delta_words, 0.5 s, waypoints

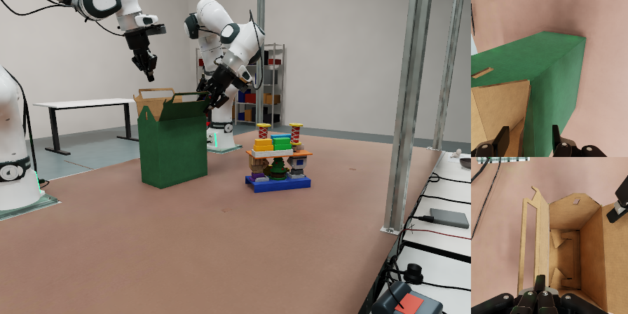R -316 8 1267, 21 94 26, 75 1 -66, 0. L -128 115 1255, -60 80 0, 66 49 -57, 50. Camera 397, 0 24 97, 100 0 0

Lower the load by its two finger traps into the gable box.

R right 6 up 16 near 11 tipnear 2 open 1 L right 20 up 45 near 20 tipnear 1 close 1
